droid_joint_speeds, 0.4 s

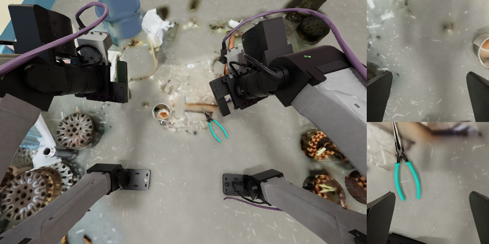R joints 19 76 61 -53 -3 -8, 255 -139 134, 35 17 -92, 46 -89 1, 86. L joints 1 65 60 -53 3 5, 258 227 174, 54 -4 -84, -10 -100 -1, 86. Camera 58 1 556, 29 3 -96, 5 -100 -2

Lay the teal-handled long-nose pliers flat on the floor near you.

[0.00, 0.01, 0.01, 0.00, 0.00, 0.01, 0.00, 0.00, 0.00, 0.00, 0.00, 0.00, 0.00, 0.00]
